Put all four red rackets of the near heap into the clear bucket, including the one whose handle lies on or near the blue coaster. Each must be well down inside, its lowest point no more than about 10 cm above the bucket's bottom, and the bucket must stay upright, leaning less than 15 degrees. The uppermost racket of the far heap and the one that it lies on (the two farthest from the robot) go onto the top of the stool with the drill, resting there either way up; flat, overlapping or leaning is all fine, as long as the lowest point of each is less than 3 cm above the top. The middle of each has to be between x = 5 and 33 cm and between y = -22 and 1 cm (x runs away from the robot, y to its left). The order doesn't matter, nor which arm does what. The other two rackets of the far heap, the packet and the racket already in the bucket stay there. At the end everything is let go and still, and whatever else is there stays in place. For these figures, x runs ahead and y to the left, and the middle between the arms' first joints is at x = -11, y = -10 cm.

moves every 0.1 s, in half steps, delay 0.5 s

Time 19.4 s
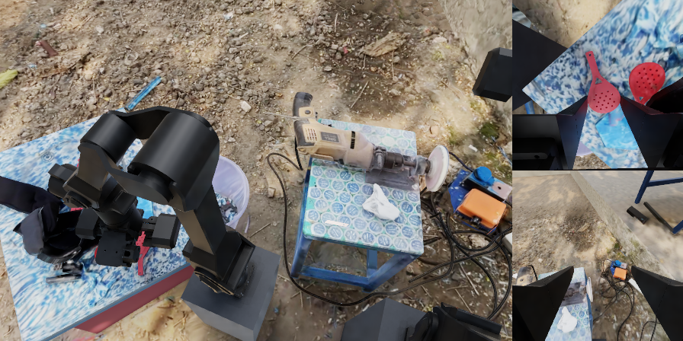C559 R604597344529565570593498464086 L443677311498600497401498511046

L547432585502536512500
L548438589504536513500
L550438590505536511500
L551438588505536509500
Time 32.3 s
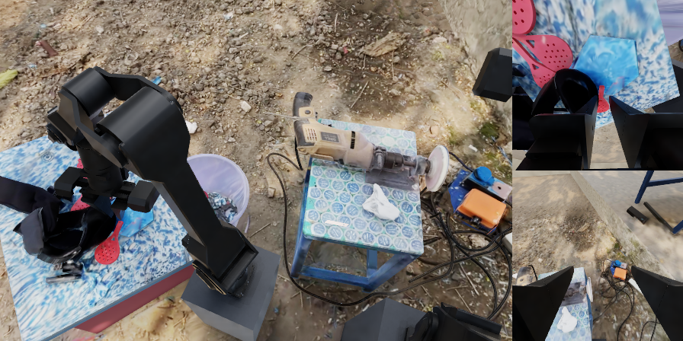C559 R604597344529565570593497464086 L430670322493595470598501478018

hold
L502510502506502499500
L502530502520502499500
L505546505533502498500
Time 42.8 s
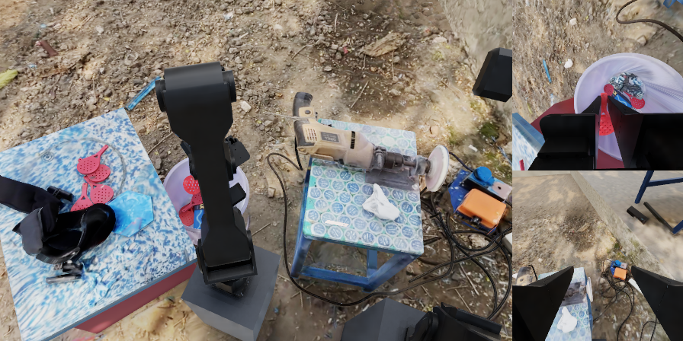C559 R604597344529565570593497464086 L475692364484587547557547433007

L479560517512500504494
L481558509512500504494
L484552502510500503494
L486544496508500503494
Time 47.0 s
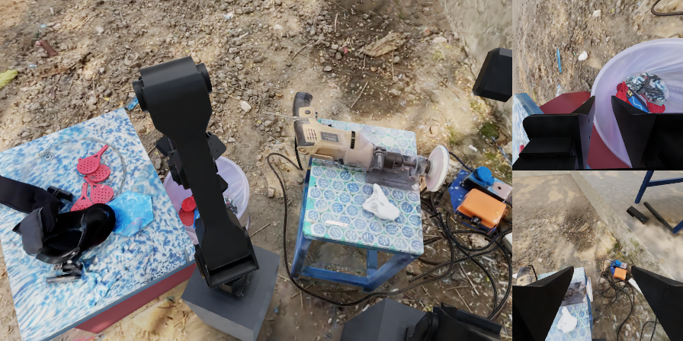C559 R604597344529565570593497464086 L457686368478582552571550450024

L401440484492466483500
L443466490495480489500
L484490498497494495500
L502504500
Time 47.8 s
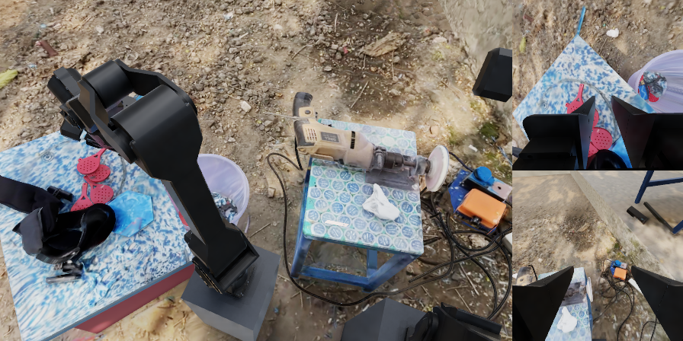C559 R604597344529565570593497464086 L425665364480591536593529479024

L492500503499492494500
L481500504497482490500
L473498506496474485500
L465498507495466481500
L461498507493460479500
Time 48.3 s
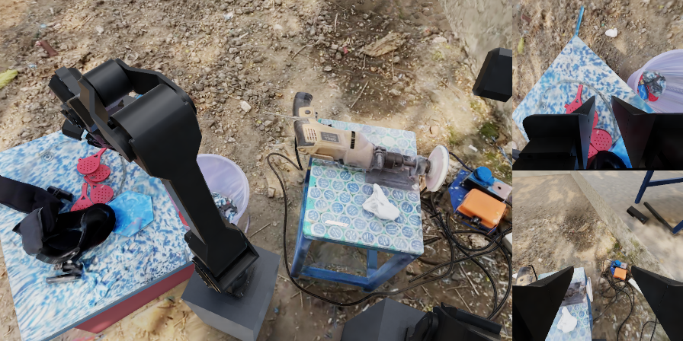C559 R604597344529565570593497464086 L425665364480591536593529478024

L459500504489456476500
L457500502487450476500
L456500498487448476500
L458500494487446478500
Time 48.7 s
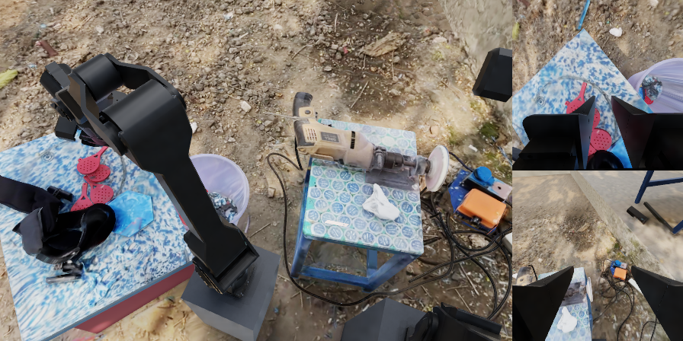C559 R604597344529565570593497464086 L420665365484594530598519493024

L461502491485444478500
L465502489485446480500
L472502486484448482500
L474502484484452486500
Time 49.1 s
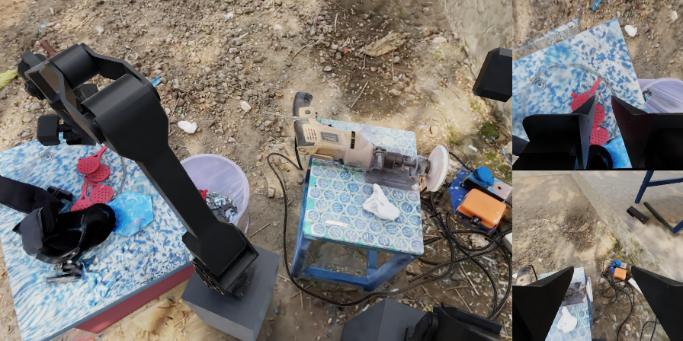C559 R604597344529565570593497464086 L413665366490598518597506521024

L480502483486456488500
L486504484487462490500
L488504484489468490500
L491502489491476493500
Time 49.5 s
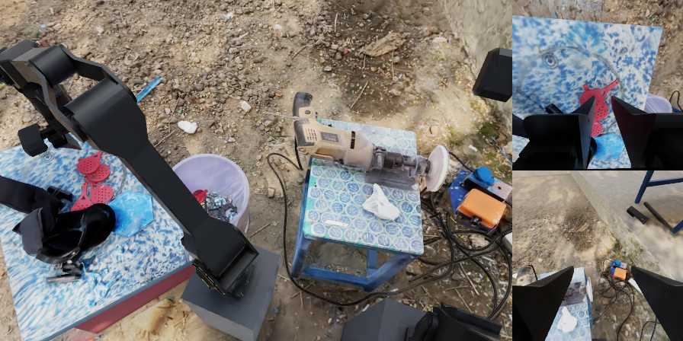C559 R604597344529565570593497464086 L404666364501600504580497559024

L495500493494486497500
hold
hold
hold
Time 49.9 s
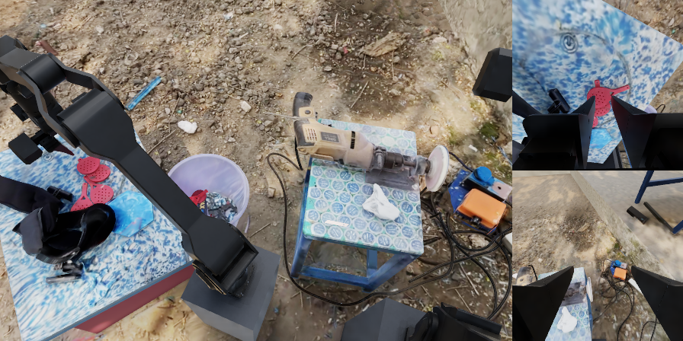C559 R604597344529565570593497464086 L401666360508600495561499579024

hold
hold
hold
L502502500500502500500
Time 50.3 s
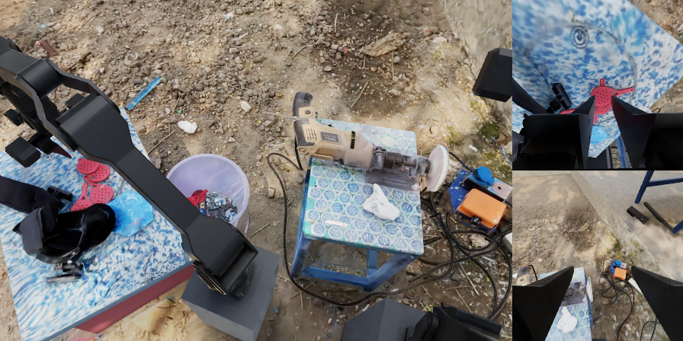C559 R604597344529565570593497464086 L400666359510599493556501583024

L504502503500510500500
L505502505498522500500
L507502507498534500500
L509504509498542502500
L511508512498550502500
L510506514498554500500
L512506514496558499500
L514506514496562499500
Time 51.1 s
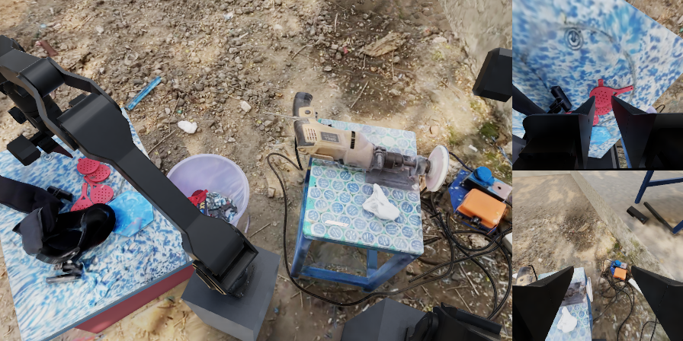C559 R604597344529565570593497464086 L401667360509599491567501574024

L516508514496564499500
L514506514496564499500
L512506514494562499500
L512504514494558499500
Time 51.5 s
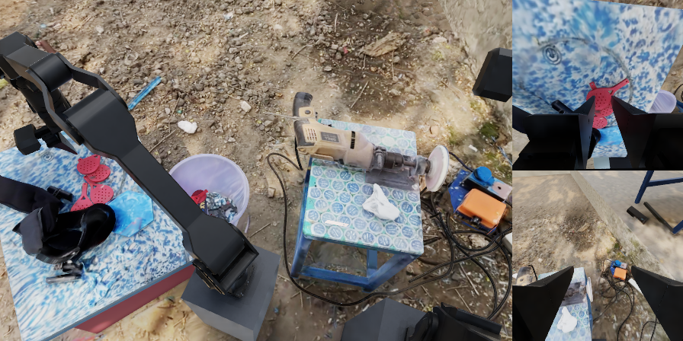C559 R604597344529565570593497464086 L403668363505599488589501545024

L512504514494552499500
L511504510494544497500
L509502507496536499500
L507502505496528499500
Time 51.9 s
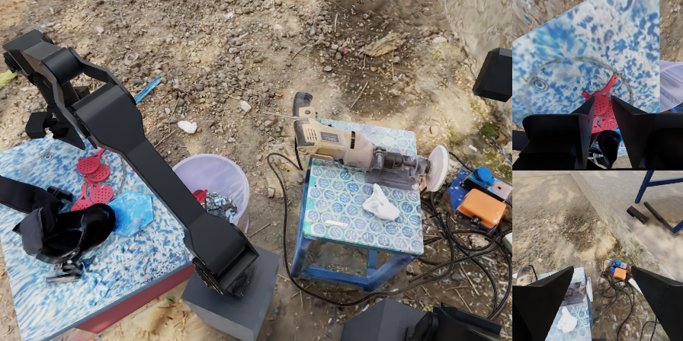C559 R604597344529565570593497464086 L406670366501599485600499502024

L504502503498518500500
L500498502500506500500
hold
hold
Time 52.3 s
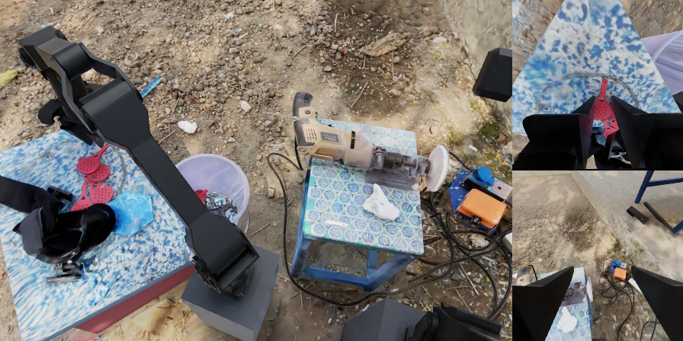C559 R604597344529565570593497464086 L409671368498598482595497470024

hold
hold
hold
hold
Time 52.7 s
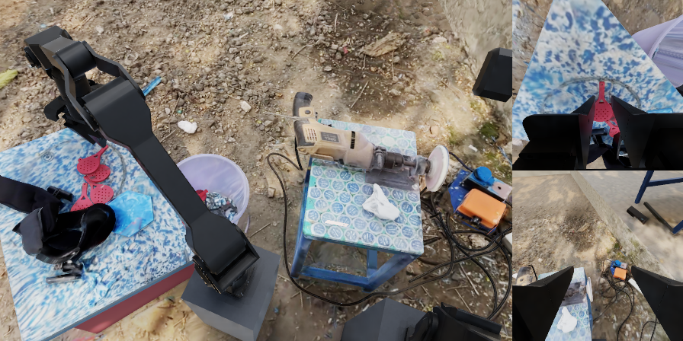C559 R604597344529565570593497464086 L409671369496598482593497463024

L500514500500502502500
L499542496497502506500
L497550494495502505500
L499530494
L498508498
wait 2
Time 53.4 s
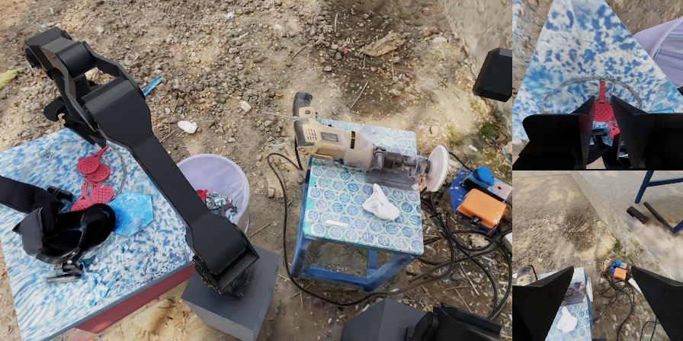C559 R604597344529565570593497464086 L409674368494598482593498463024

hold
hold
hold
L502500498
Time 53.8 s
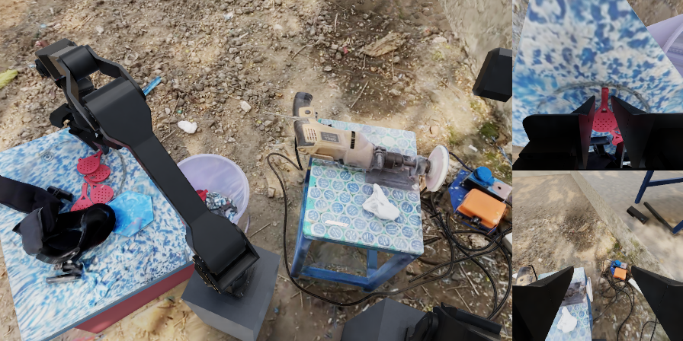C559 R604597344529565570593497464086 L409677368493598481593500462024

L502498498
L500498498500500500476
L500498500500500500476
L500500500500500500490
L500500500500500500493
L500498502502500500493
L500498500500500500493
L502490500
L500478502
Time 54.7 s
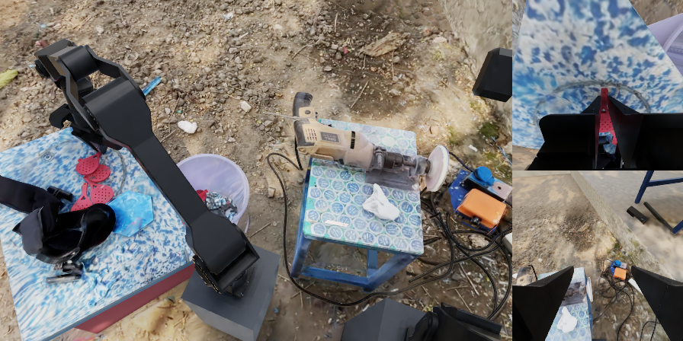C559 R604597344529565570593497464086 L409677368493598480593499463008

L500452502
L498432502
L513406496502508500493
L527390492502516500493
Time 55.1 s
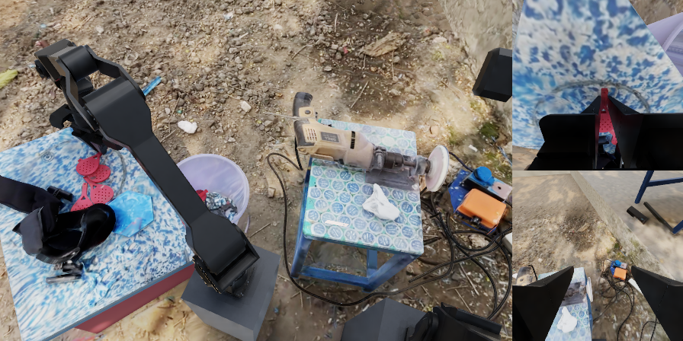C559 R604597344529565570593497464086 L409677368493598480593499462008

L534384488500520498493
L534384490500520498493
L521432495500512498493
L506476499
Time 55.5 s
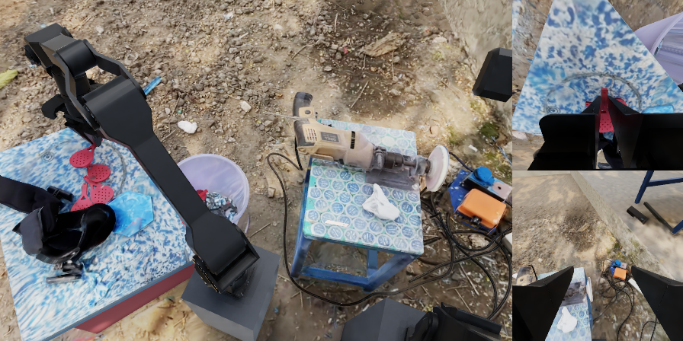C559 R604597344529565570593497464086 L410665367493598480592499462008

hold
hold
hold
hold
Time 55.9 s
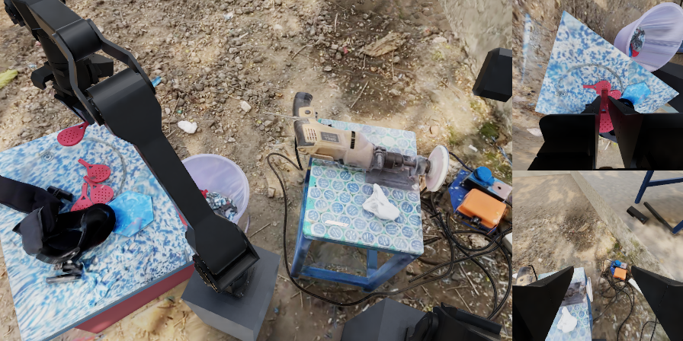C559 R604597344529565570593497464086 L415644366492598481586497449008

L508498503502502500493
L522496513502512500493
L547492529500526498493
L573488540498540498493
L598486548499552496493
L619484547501562496493
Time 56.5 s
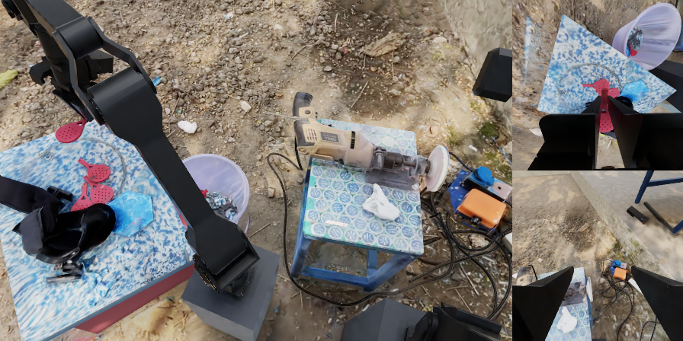C559 R604597344529565570593497464086 L416644366492598482586497449008

L637484543501570494493
L655486535499578494493
L666486523499586494493
L675486506499592496493
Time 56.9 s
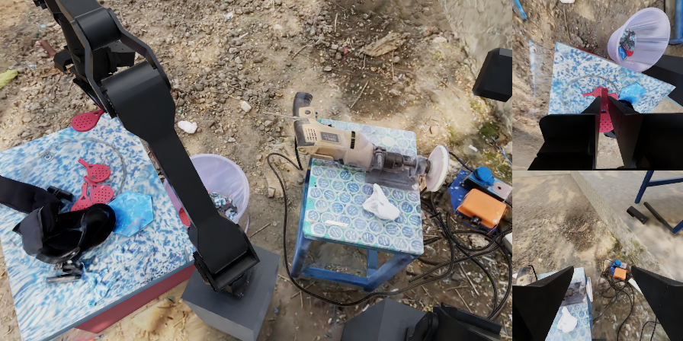C559 R604597344529565570593497464086 L429642374490598484571496430008

L680488484499596496493
L678492466499598496493
L669496446497600495493
L657500429497600495493
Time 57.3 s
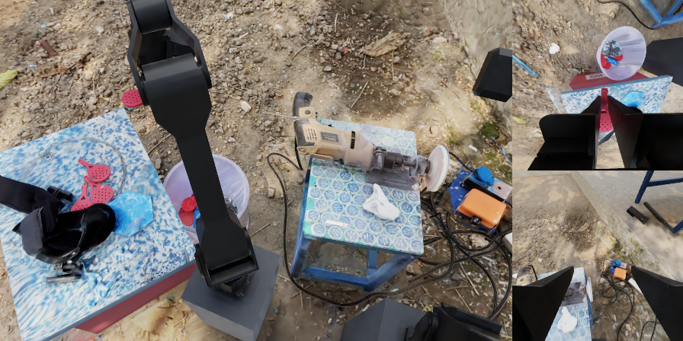C559 R604597344529565570593497464086 L460639381488599491524494403008

L643502413499600496493
L626506402499598496493
L607508398498594498493
L587512395498590498493
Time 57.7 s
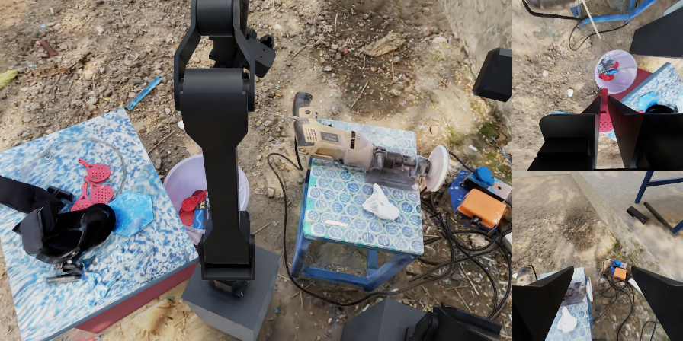C559 R604597344529565570593497464086 L496637375488599498457493410008

L570514399498584498493
L553516404498576498493
L538514412500568498493
L526512427500558498493
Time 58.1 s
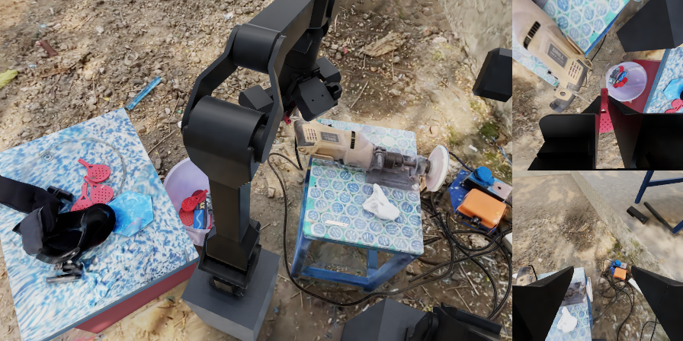C559 R604597344529565570593497464086 L519637359492600503413495451008

L516512442500546498493
L510510457500532498493
L506506475500518500493
L503502490500508500493
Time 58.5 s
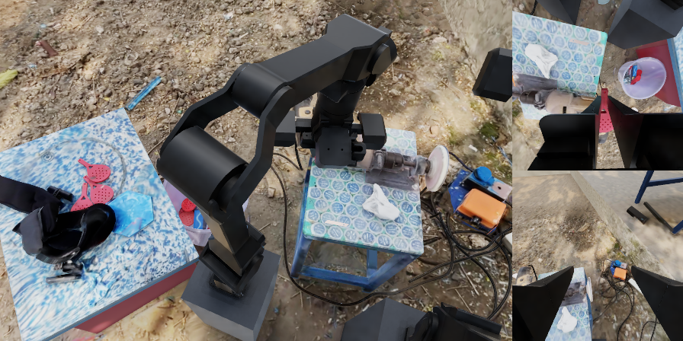C559 R604597344529565570593497464086 L533640336497600505401497512008

hold
hold
hold
hold
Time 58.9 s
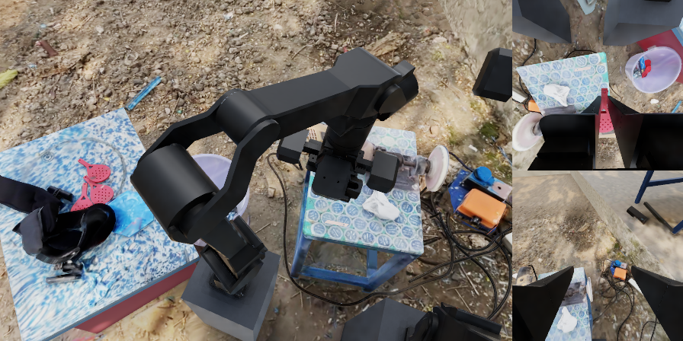C559 R604597344529565570593497464086 L536642327500600505407498536008

L502512500500498500493
L508544501500492500493
L512580500500484500493
L509598493500480500493
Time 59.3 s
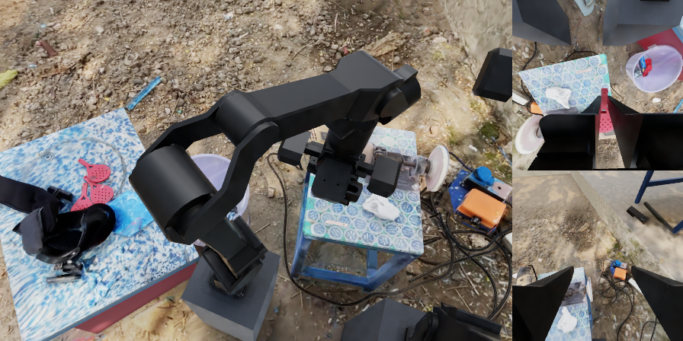C559 R604597344529565570593497464086 L536642327500600505407498537008

L503592490500482500493
L499562492500488500493
L501528496
L500506500
hold
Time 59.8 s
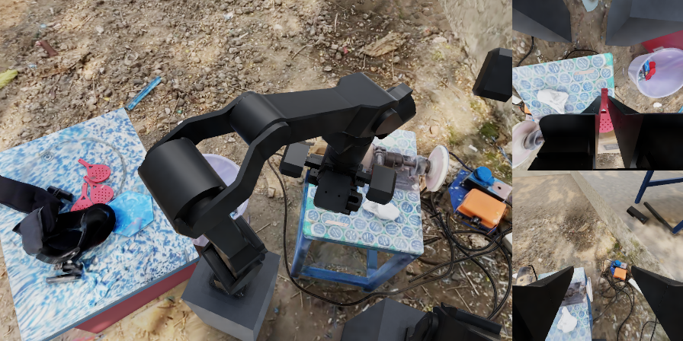C559 R604597344529565570593497464086 L537655326500600505404498528008

hold
hold
L500500500500500500517
L500500500500500500517
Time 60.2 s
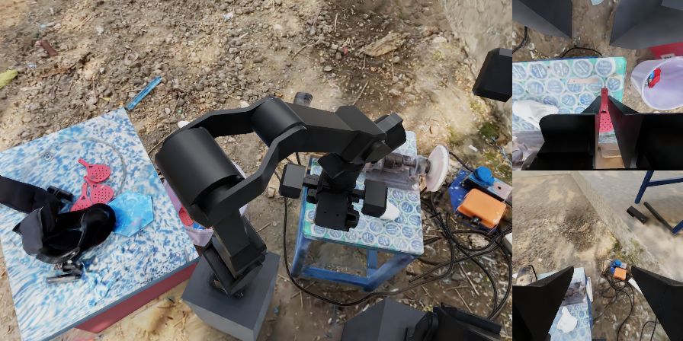C559 R604597344529565570593497464086 L537663325499600505403498523008

L500500500500500500515
hold
hold
hold
hold
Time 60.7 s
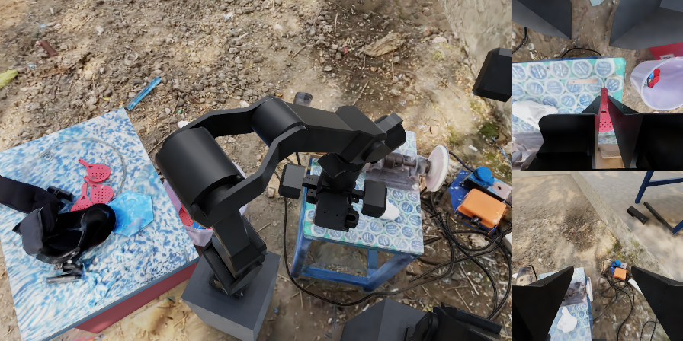C559 R604597344529565570593497464086 L537663325499600505403498523027

hold
L500486500
L500472500
L500442500
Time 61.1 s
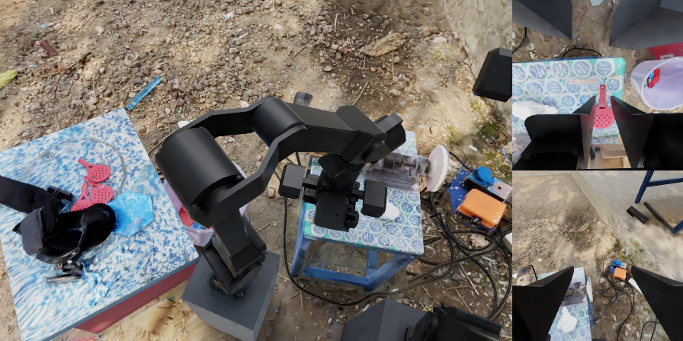C559 R604597344529565570593497464086 L537663325499600505403498523022

L500420500
L502398500500484498500
L500386500500468500500
L498380500498460500500
L498380500498462500500
L500430498500478498500
